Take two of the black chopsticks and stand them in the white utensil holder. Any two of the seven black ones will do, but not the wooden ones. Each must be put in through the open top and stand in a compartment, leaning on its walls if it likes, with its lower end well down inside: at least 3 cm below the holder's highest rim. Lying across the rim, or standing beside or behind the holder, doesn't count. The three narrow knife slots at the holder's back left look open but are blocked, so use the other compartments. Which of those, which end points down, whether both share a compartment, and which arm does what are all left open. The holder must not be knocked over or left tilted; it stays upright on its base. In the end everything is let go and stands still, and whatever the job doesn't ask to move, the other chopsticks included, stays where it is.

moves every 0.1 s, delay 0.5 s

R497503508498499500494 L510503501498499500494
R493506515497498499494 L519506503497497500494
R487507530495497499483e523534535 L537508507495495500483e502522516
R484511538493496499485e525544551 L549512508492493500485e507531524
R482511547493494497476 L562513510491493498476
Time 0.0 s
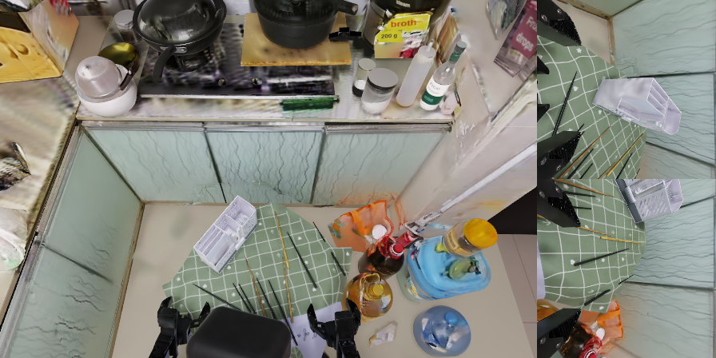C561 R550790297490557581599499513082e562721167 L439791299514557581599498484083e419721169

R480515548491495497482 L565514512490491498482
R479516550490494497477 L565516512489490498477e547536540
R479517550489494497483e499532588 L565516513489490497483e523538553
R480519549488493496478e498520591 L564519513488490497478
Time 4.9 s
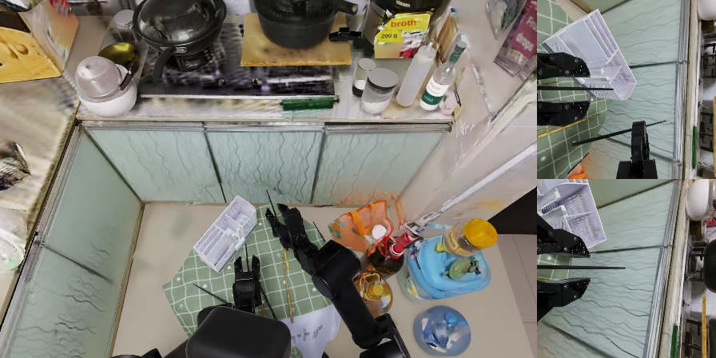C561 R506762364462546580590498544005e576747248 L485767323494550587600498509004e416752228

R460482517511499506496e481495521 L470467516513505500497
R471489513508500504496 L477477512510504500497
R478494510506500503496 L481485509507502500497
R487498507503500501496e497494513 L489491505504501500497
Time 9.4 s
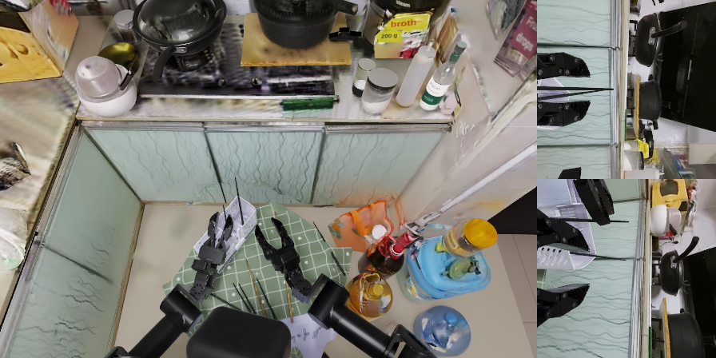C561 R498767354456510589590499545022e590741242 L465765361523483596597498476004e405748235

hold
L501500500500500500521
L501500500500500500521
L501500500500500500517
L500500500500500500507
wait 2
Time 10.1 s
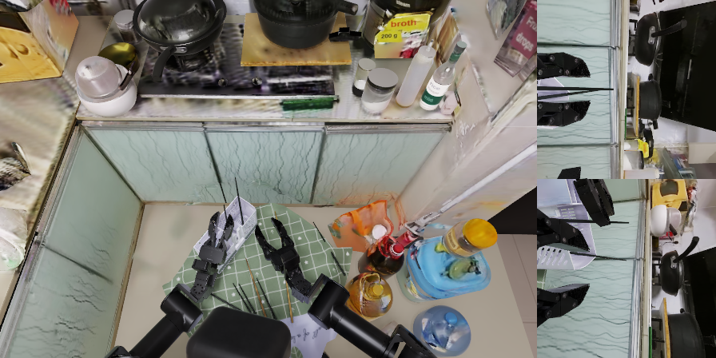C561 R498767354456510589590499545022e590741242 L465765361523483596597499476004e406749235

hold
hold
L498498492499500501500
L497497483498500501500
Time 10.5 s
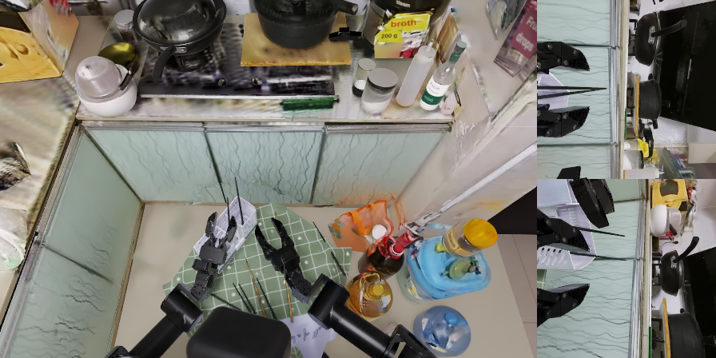C561 R498767354456510589589499545022e590741242 L466765361524483596597498476023e406749235

L493497468495500501500
L491496458493500501500
L490496458493500501500
L492498462494500501500
L493499472495500501500e485485477
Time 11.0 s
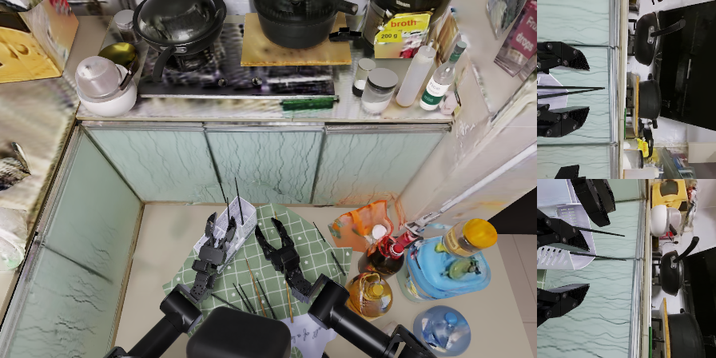C561 R498767354456510589589499545022e590741242 L465763359524483596597499476023e403747233

L495500479496500501500e490489482
L496500487
L497501493
L498501497
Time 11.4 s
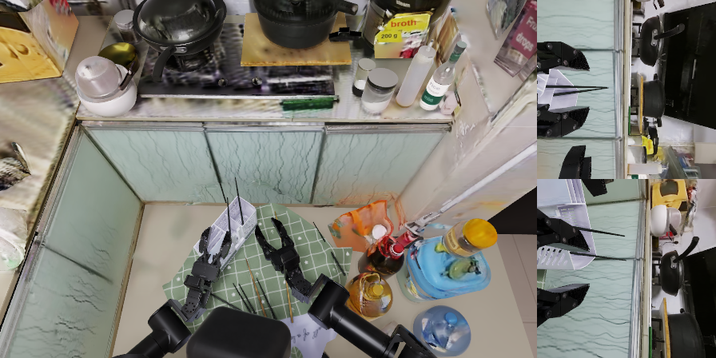C561 R498767354456510589589499545022e590741242 L462761346524490597597498476023e394742224

L498500499
L498500500
hold
hold
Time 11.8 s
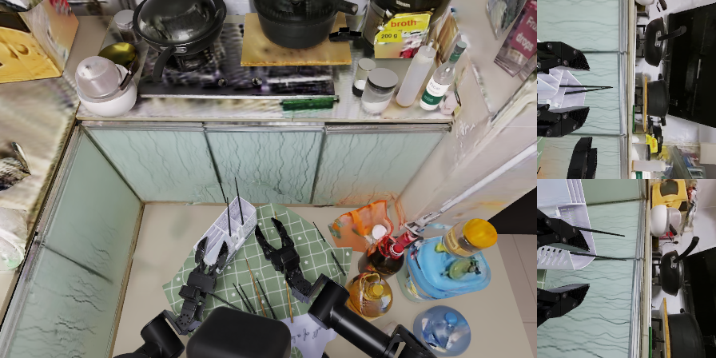C561 R498767354456510589589499545022e590741242 L460761337524496597597498475023e389737218

hold
hold
hold
hold
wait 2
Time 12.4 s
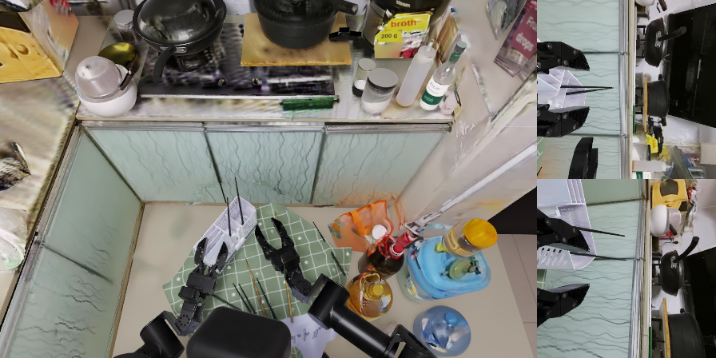C561 R498767354456510589589499545022e590741242 L460761337524496597597498476023e388737218

hold
hold
hold
hold
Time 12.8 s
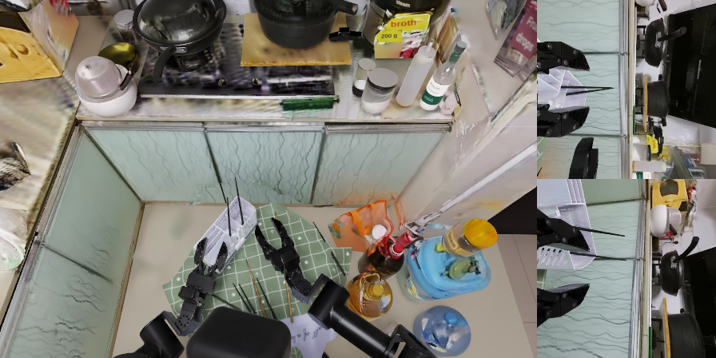C561 R498767354456510589589499545022e590741242 L460761337524496597597498476023e388737217

hold
hold
hold
hold
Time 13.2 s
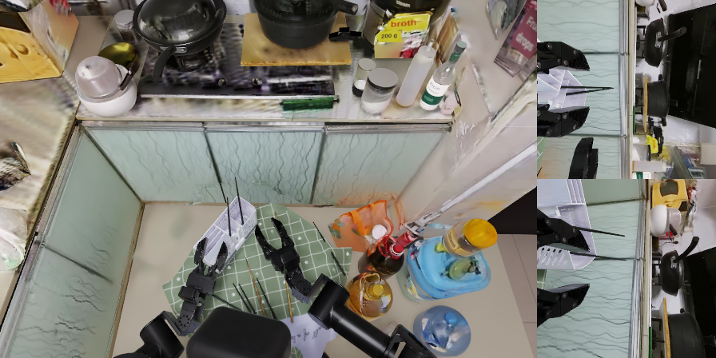C561 R498767354456510589589499545022e590741242 L460761337524496597597498476023e388737217

done
